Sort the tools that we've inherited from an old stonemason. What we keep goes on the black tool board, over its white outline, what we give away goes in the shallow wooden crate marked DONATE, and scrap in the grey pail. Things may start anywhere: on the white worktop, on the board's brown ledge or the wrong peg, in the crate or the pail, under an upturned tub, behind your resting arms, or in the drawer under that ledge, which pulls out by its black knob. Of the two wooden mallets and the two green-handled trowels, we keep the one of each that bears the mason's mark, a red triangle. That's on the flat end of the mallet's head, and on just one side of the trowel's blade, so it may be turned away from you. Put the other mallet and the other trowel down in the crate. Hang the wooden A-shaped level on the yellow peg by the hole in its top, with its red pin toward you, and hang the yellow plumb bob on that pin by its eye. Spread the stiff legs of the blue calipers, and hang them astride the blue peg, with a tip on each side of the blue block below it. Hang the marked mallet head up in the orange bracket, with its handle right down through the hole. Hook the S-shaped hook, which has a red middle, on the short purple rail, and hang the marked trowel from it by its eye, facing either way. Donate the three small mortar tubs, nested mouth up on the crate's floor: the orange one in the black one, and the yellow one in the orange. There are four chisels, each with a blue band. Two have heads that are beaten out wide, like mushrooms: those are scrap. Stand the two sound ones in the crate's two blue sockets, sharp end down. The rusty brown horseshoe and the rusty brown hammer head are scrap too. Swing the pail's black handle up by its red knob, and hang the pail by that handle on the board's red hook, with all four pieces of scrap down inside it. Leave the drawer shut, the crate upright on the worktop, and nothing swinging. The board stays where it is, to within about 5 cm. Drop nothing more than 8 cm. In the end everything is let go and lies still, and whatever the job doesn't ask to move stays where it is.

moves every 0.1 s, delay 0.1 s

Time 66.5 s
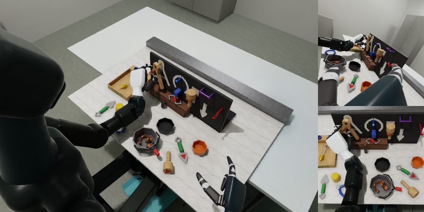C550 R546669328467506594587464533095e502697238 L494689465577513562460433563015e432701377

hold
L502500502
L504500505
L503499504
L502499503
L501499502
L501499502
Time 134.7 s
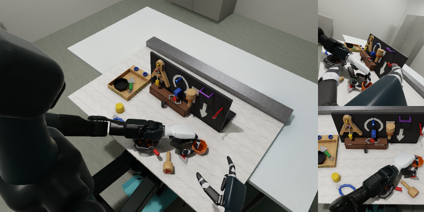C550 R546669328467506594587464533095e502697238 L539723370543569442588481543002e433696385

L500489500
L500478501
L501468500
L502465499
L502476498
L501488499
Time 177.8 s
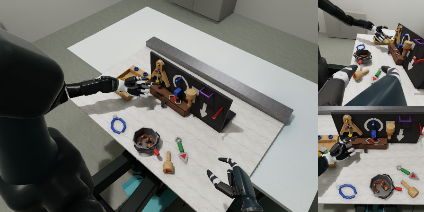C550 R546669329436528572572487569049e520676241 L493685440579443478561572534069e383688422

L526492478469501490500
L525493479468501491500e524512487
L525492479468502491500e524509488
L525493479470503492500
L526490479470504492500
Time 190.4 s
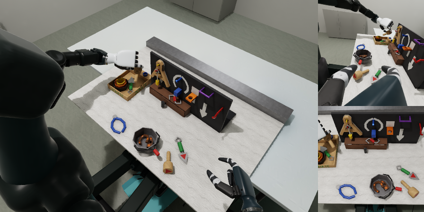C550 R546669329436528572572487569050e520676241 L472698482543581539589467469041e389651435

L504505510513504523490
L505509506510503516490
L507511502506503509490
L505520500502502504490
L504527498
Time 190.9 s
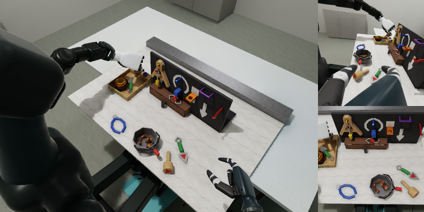C550 R546669329436528572572487569050e520676241 L472703486522583551592499462041e401648433

L501535497
L501537497
L501524497500500500535
L502512497501500500535e503506498
L502502497500501500526
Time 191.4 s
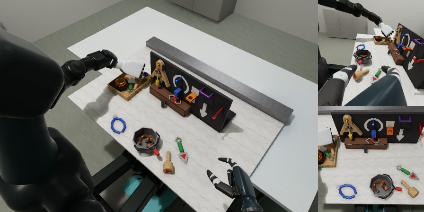C550 R546669329436528572572487569050e520676241 L473716485521584550592500462052e408659429

L500499500501501501507
L502497500
L503497499
L502498500
hold
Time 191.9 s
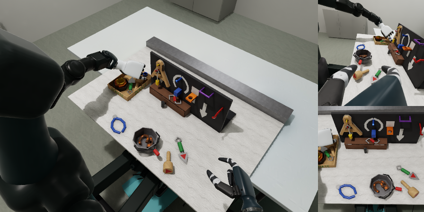C550 R546669329436528572572487569050e520676241 L472716485520584551592501461065e407658429

hold
hold
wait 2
R496505513501501505500 L499493498
R492510527502501510500 L499486495
R487514535502500513500 L498479495
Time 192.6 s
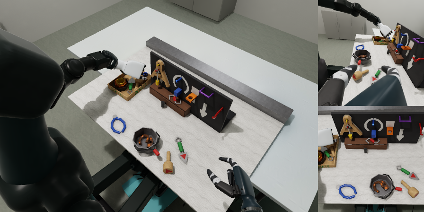C550 R546670331436526573573491567050e520677242 L473715484520584550592501461065e406656430

R486512538503500513496 L497476497
R487510538503501513500 L498477496
R486510538502501513500 L498479495
R489505526502500509500 L499485497
R489504527502501508500 L498489498497498496500
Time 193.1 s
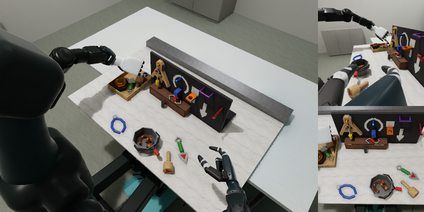C550 R541678346435511575576507565050e520686251 L471707482520584550592501461065e399645433

R490507532500503510500 L497492498494496493500
R486511537500502511500e503507519 L494494498493495493500e490493502
R487506527501500507500e505500511 L494497499496497496500e495492501
R489506525499501505493 L491501497496498498500
R491506530499503506493 L494495495493496494500
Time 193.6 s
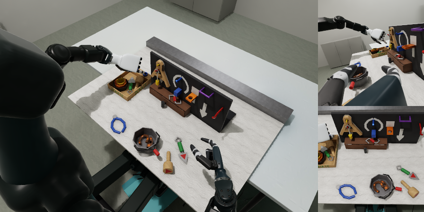C550 R537684359437503578577519561049e521690258 L470703481525586544594490467065e395642434

R487509536498503509500 L492493496492495492500
R487505527499501507500e506498514 L493496499495497495500
R487503527499502505500e508493513 L491498498494496496500
R490506530496504502500 L490497495492495494500
R489507535496504504500 L488495494491495493500
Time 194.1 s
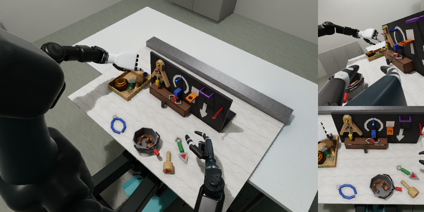C550 R534690372443501582578531555044e522691266 L468700479532587537594476474065e389641435

R487503527498501503500 L490499497494496496500e491495501
R487504527497502502494e512487518 L490499497494496496500e491493500
R489506531495504501494e515480522 L488498493493497496500
R488506535494504499500 L488493492492496494500
R492496526498502498500 L490494497495497496500
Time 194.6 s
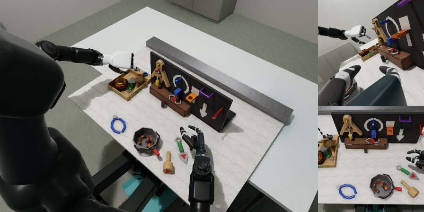C550 R529697385449506586580541545038e526687275 L464698476538588527593465485065e383639436

R492497527497502497500 L490494495494497495500
R489506532494504496500e512477533 L488494492491496494500
R485507538492504495500 L484494491490495494500
R490495529497502495500 L487497495494496497500
R489494531497502493500 L485495494493496496500
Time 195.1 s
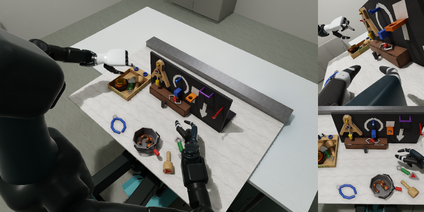C550 R525702398456517588584541534038e530679288 L459694473545587519589455496065e374637435

R488505533494504491500e503475543 L482492490490494495500
R484505535493503491500 L479492490490494495500
R485496537495502489500 L474490487490494495500
R486497536495502487500 L471486484489493495500
R485501531495501489500 L472488485490494496500
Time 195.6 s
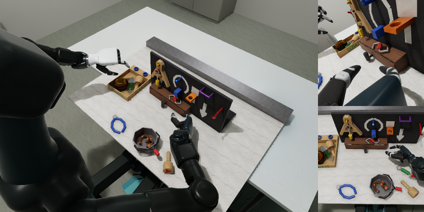C550 R522707410467533588592532522038e530671305 L451689468551586509585448511065e363635434

R486498528496501489500 L471486485492494497500
R488499526496502488500e487479540 L470485484492494499500
R488500525496502487500 L468483482492494499500
R488497526497501487500 L469480483494494500500
R488499524497502487500 L469481482495494501500
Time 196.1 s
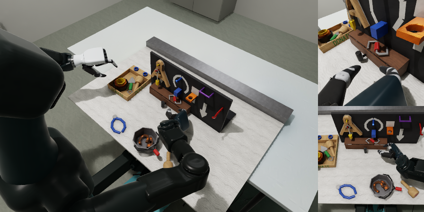C550 R519710420480547586598515514038e525664322 L438683460553585502581449527065e347628428

R488501522497502487500 L470480482495495502500
R488500519498501488500 L470480482497495504500
R490499516498500490500 L473481484499495504500
R493500513498501492500e484487523 L478482485499497503500
R495498511499501494500e485486520 L483485489499497503500
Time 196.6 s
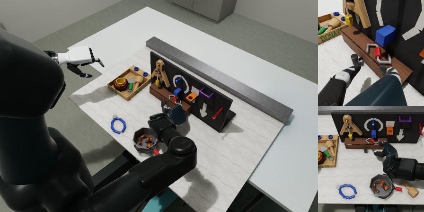C550 R517713427494554584600498509038e518661335 L424676452547588501582456537065e333622418

R494494510501500495500 L489490493
R496494511501499497500 L492491493501499502500
R499499510 L492493493501499503500
R500500510500500499500e489488513 L492493494
R499500508e488486514 L494493495500499502500
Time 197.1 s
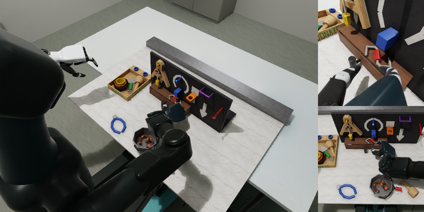C550 R518713430498555583599493507038e514658340 L419672449543590502582460541065e326620412

R497496511501499497500 L494495495
R497495511 L495494494501500502500
R497499509 L494495494
R497500507e489489511 L495495496501500502500
R497500504e491489509 L497497497
